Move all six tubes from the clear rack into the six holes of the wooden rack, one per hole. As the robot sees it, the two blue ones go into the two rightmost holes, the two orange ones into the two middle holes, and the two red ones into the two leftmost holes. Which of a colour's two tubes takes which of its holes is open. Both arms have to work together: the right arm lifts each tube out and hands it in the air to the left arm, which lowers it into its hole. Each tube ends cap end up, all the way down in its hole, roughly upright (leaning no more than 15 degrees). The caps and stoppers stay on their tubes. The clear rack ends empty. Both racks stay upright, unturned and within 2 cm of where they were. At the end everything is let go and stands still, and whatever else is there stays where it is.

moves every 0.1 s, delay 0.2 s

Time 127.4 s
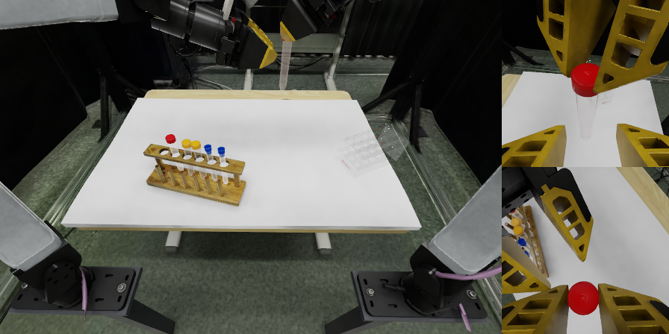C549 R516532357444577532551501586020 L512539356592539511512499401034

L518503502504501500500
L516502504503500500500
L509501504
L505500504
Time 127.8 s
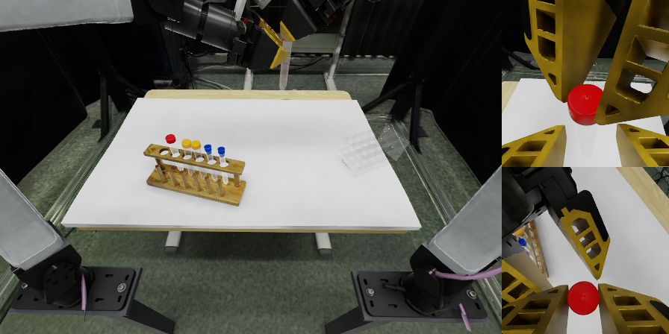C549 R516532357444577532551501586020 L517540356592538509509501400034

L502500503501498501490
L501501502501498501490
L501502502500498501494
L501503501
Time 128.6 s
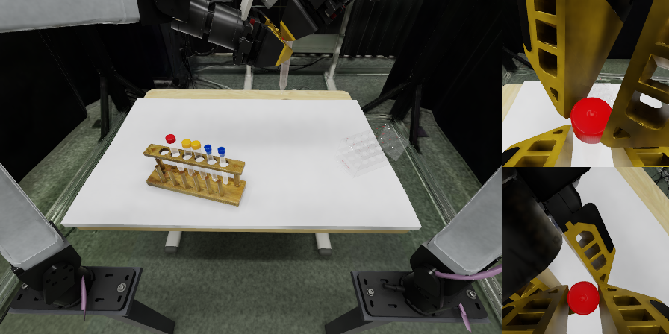C549 R516532357444576532551501586020 L519539357592537511511503401025

L500502499500501500492
L500502500500500500495
L500502500500500500495
L500502500500500500495
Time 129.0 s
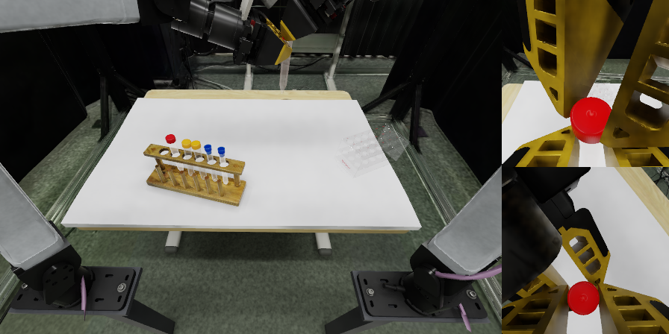C549 R516532357444576532551501586020 L519539357592537511511503401015

R500500499500499500514 L500502500500500500505
R500499499500499500506 L500502500
R501499499 L499502500
R502500498
R504499497 L492503498
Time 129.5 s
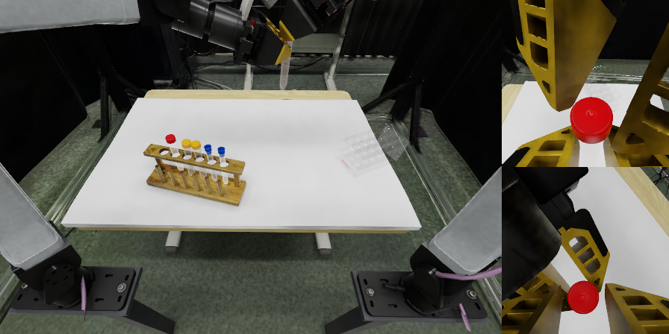C549 R516531357444576532551501586028 L519539357592537511511503401015

R505498496 L485503497
R507496496500499499508 L472502494499498501500
R508494496501500499508 L460495491
R509494496501500499505 L451487489502498498500
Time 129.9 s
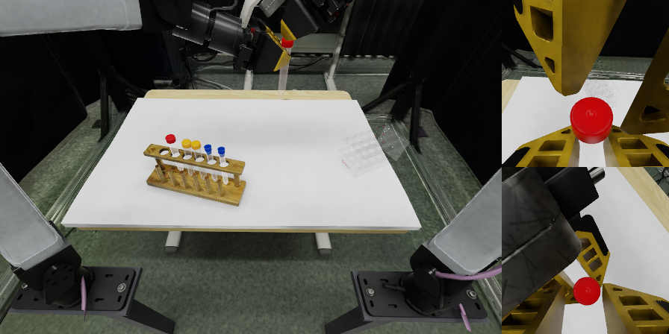C549 R516531356444576531551502586027 L518544357591539511511500401015

R509495495 L450483486503499497500
R509496496 L457487485503500497500
R510496496 L459494484501500498500
R510496495 L458499484
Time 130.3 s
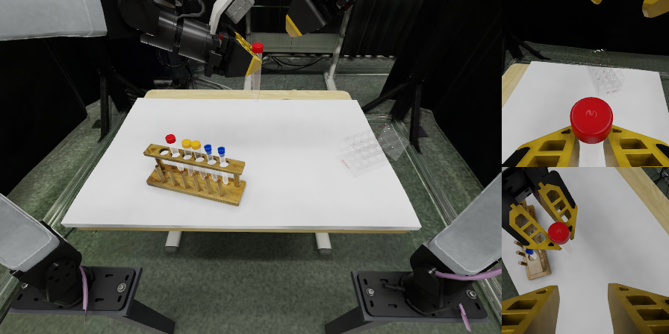C549 R518529354444576532551501586034 L504544356590540516517500402015

R510496495 L459500484500501499500
R510495494 L458499484501501499500
R511495493 L459499482501501498500
R511496493 L461500481500501498500
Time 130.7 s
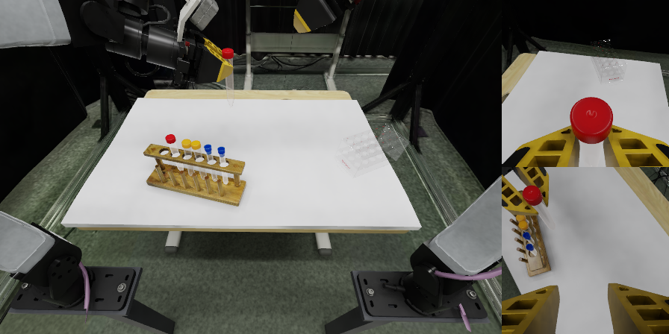C549 R521527353444576533552501586034 L491546355590539519521500402015

R512496493 L461501481500501498500
R512496492 L461503481500502499500
R512497493 L463503481500502499500
R512497492 L463505480499502499500
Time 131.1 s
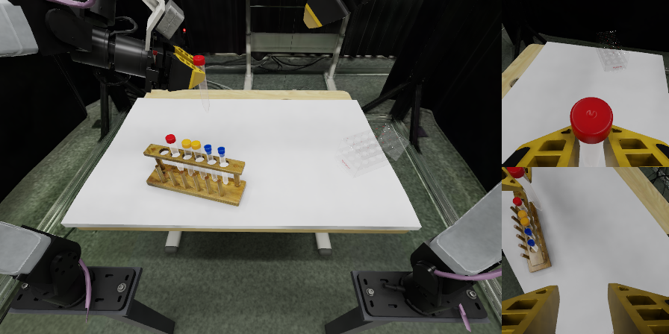C549 R525525351444576533552501586034 L478549353589539523526500403015

R512497492 L464505478499502498500
R512498492 L466505478499503498500
R508499494 L478501480500504497500
R507500495 L484500480500504497500
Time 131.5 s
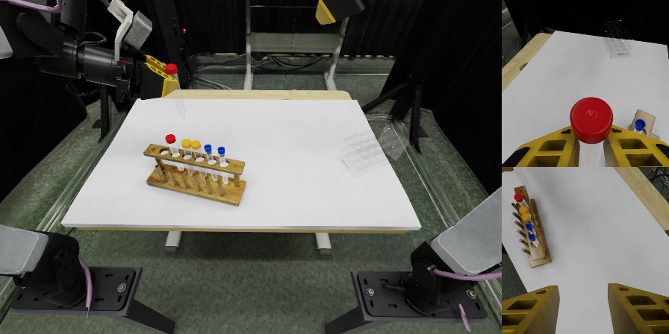C549 R528523349444576533552501585034 L464552352588540527530499404015

R505500496 L487499481499504497500
R506501497 L486500482499503497500
R505501497 L487499484499503497500
R505501497 L491498485499503496500
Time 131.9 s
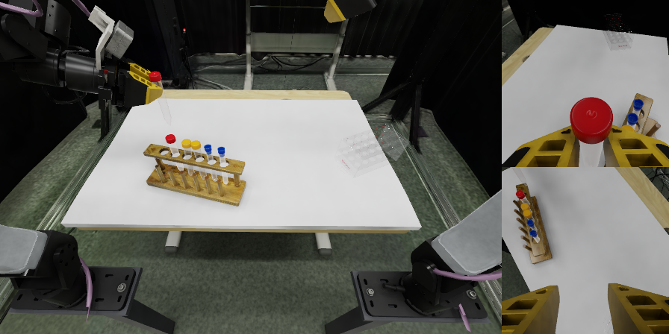C549 R531522348444576533552501586034 L457554350587541527530500405015

R504501497 L493497486498503496500
R504501498 L494497487498502496500
R503501498 L494498488497502496500
R503501499 L494497489497502496500
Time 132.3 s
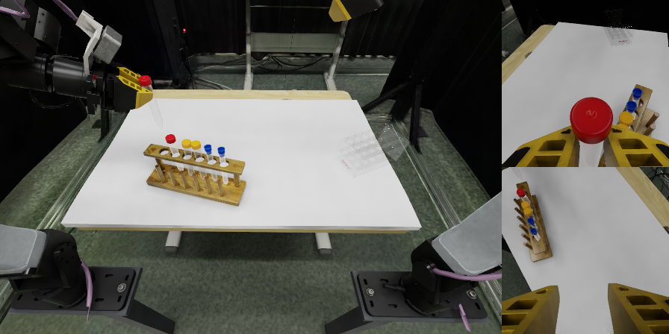C549 R532521347444576533551501586034 L453555349587541528530501405015

R503502499 L496497489497502496500
R502502499 L499494490498502496500
R502502499 L501491491499502495500
R501503500 L502491491499502495500
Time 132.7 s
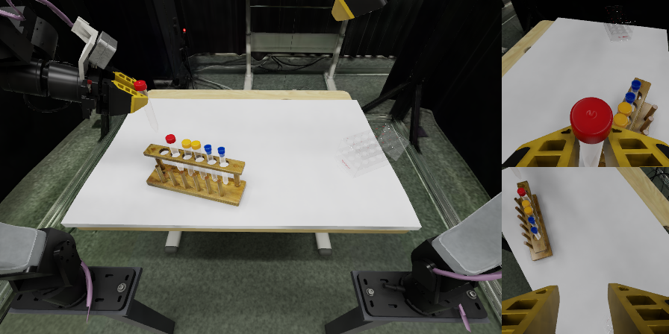C549 R533521347444576533551501586034 L451557348587542528530500405015

R501503500 L502491492498502495500
R501503501 L502491492498502495500
R500503501 L502492493498501496500
R500503501 L501492496
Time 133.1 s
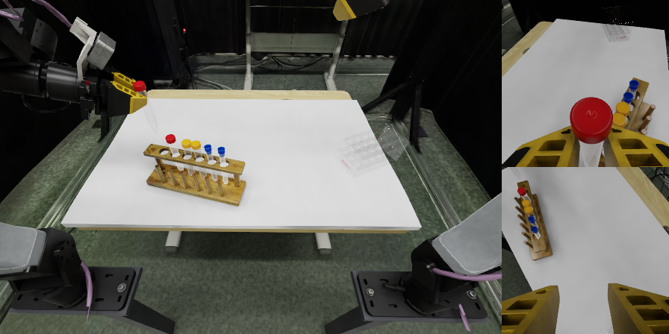C549 R533521346444576533551500586034 L451557347587541527529500404015

R500502501 L501494498
R500502501 L500495500
R500502501 L500497500
R500502501 L500498500
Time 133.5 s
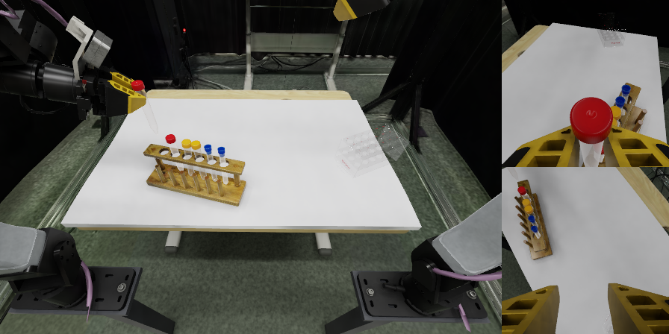C549 R533521346444576533550500586034 L451556346589538525528496404015

R499502501
R499502501
R500502501
R500502501
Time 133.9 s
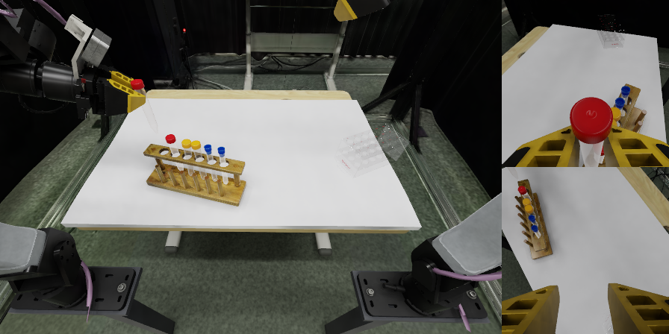C549 R533521346444576532550500586034 L451555346589538525528497404015

R500502501
R499502501
hold
hold
hold
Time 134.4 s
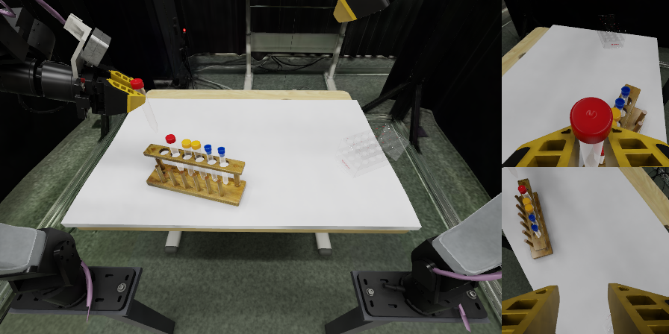C549 R533521346444576532550501586034 L451555346589538525528498404015

hold
L499509502501500501500
L498517504502500501500
L498530503
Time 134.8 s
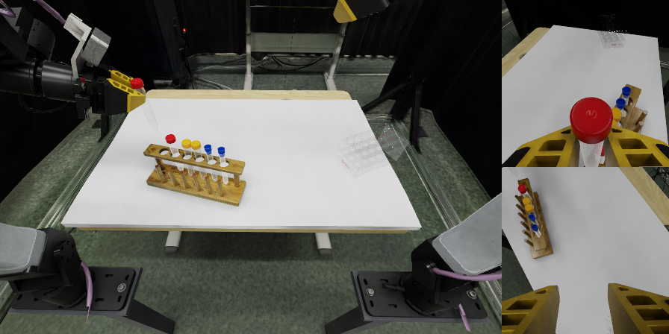C549 R533522346444576532550501586034 L451555346589538526528498404015

L498542501
L498542501
L499537502
L499533503
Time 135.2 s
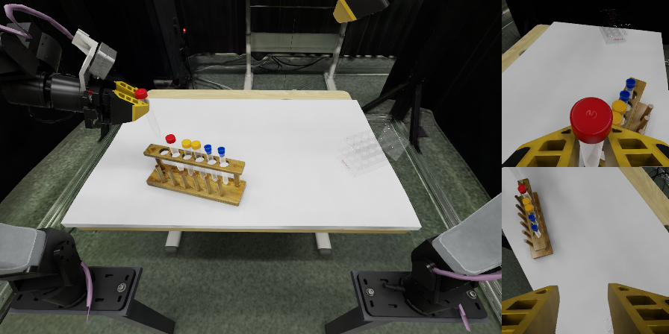C549 R533521346444576532550501586034 L451562346589538526529499404015

L499532502
L499535502
L499537501
L499539501
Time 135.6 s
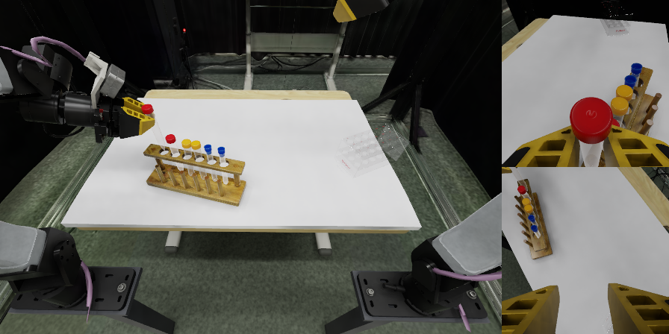C549 R533521346444576532550501586034 L451570346589538527529500404015

L499538501
L499537499499500500500
L500536497498500500500
L500527497
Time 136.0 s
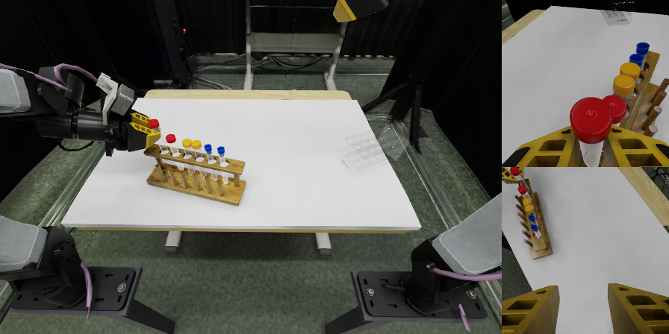C549 R533521346444576532550501586034 L451579346589538526529499404015

L500518498
L500511498
L500510497
L500510496497500500515
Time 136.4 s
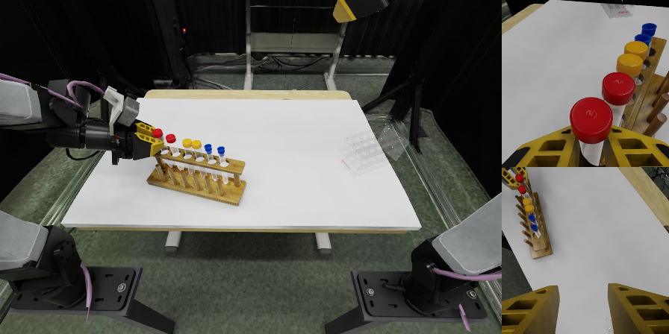C549 R533521346444576532550501586034 L451585347589538526529500404015

L500509496497500500515
L494503494497500500521
L487496493498500500511
L478481491498499500516
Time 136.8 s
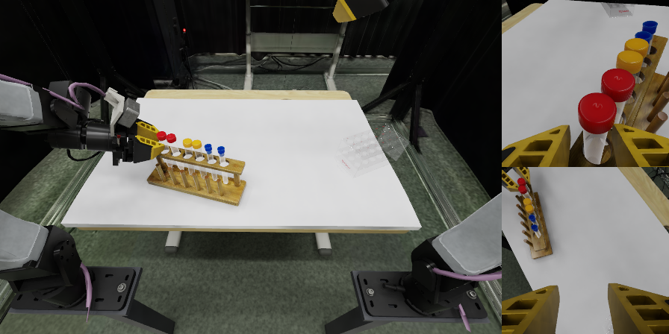C549 R533521346444576532551501586034 L451585347589538526529499404031

L473467490499499499511
L477455487499496499506
L483448483497493498500
L493452482497493497500
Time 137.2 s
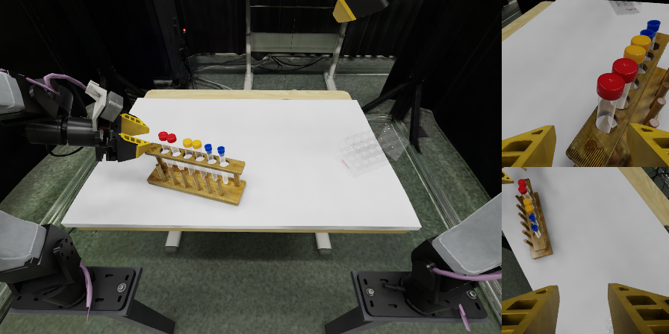C549 R533521346444576532551501586034 L442580347586539531533501406049

L498457486497494497500
L501474491495496496500
L503486494494498496500
L502493495495499496500
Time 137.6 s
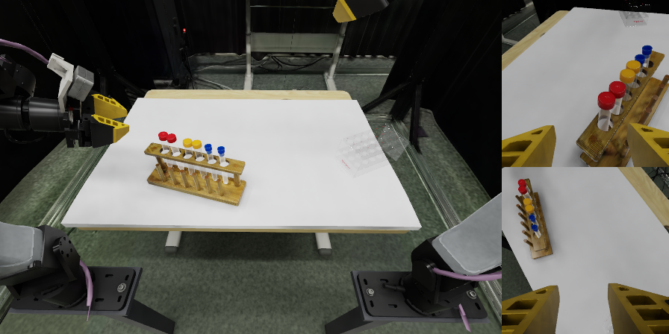C549 R533521346444576532551501586034 L438567344584539538540504408049

L502493497497499497500
L502493497498500497500
L502493498
L501493498
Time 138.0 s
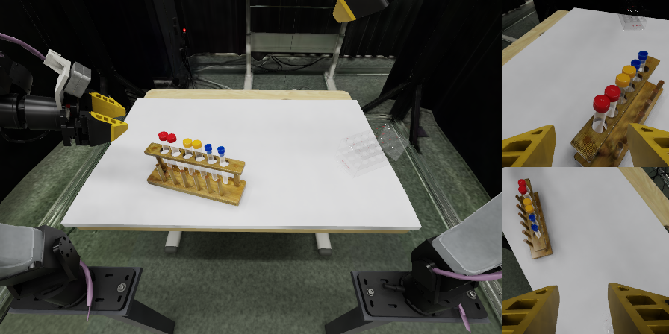C549 R533521346444576532551501586034 L438566343584539538541500409049

L501495499
L501497499
hold
hold
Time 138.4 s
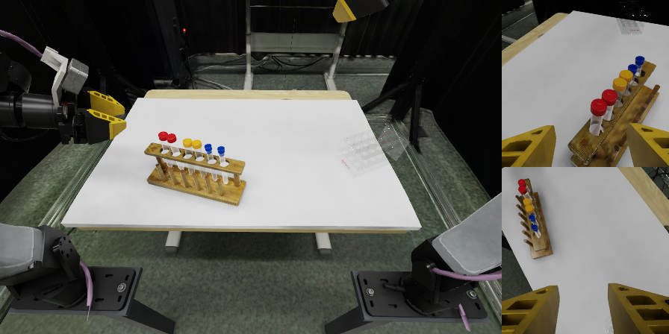C549 R533521346444576532551501586034 L439564343585538537541498409049

hold
hold
hold
hold
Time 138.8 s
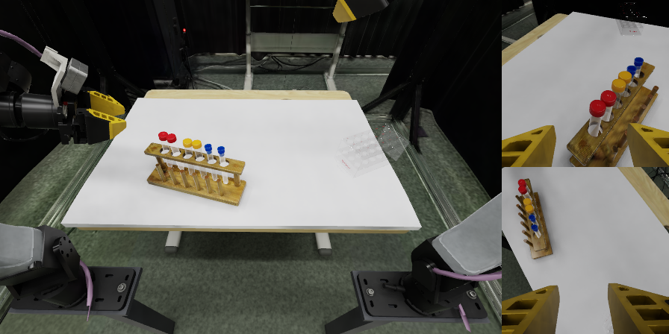C549 R533521346444576532551501586034 L439564343585538537541497409049

hold
hold
hold
hold
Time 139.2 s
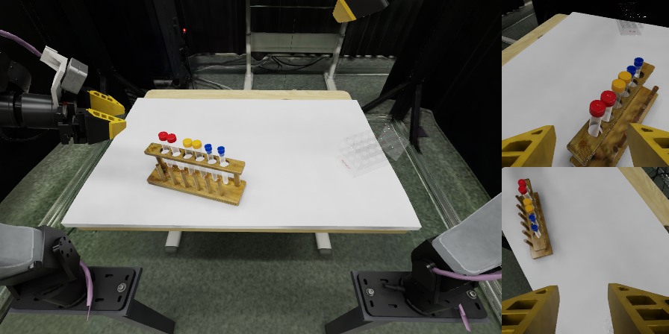C549 R533521346444576532551501586034 L439564343585538537541497409049

hold
hold
hold
hold
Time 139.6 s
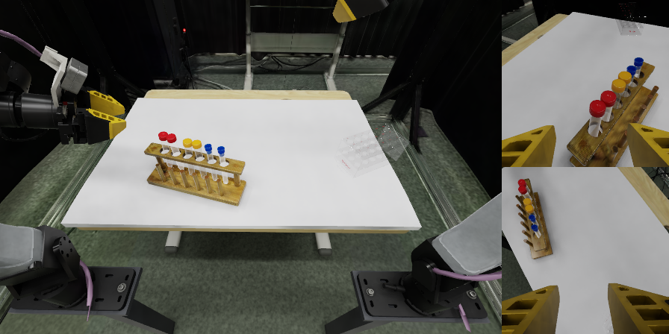C549 R533521346444576532551501586034 L439564343585538537541497409049

done
